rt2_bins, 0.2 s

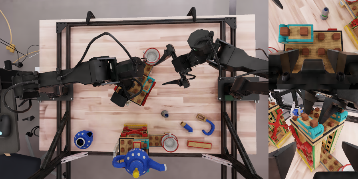R 62 -70 235, -36 83 -42, 92 39 -1, 79. L 8 29 221, -24 -44 -86, -88 47 1, 58. Camera -2 8 850, 0 5 -100, 0 -100 -5

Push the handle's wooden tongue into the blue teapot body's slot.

0 128 128 128 128 128 128 0 128 129 131 128 127 127 68
